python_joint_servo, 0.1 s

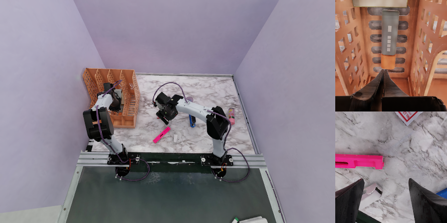R joints 52 112 93 -56 0 4, 244 14 87, 15 20 -97, 75 -66 -2, 62. L joints 13 96 66 -40 2 14, 333 386 59, 33 4 -94, -2 -100 -4, 0. Camera -180 34 939, 50 -1 -86, 1 -100 2
right.servo_j([0.914, 1.960, 1.631, -0.976, 0.000, 0.065])
right.gripper.move(0.062)
left.servo_j([0.220, 1.682, 1.161, -0.702, 0.041, 0.251])
left.gripper.move(0.000)

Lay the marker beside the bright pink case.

right.servo_j([0.888, 2.024, 1.771, -0.984, -0.088, -0.237])
right.gripper.move(0.065)
left.servo_j([0.220, 1.687, 1.177, -0.705, 0.041, 0.251])
